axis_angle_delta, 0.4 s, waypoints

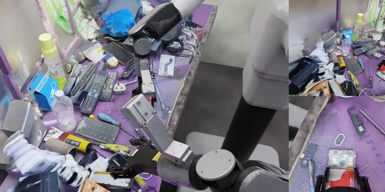R 409 50 23, -10 24 -97, 93 36 0, 56. L 357 428 289, 74 -31 -59, -38 -92 1, 70. Camera 233 707 818, 17 -65 -74, -97 -25 -1

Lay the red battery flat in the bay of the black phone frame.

right position: 0.0 0.1 -0.1; rotation: 0.56 -0.61 0.56 0.1; gripper: 4.7
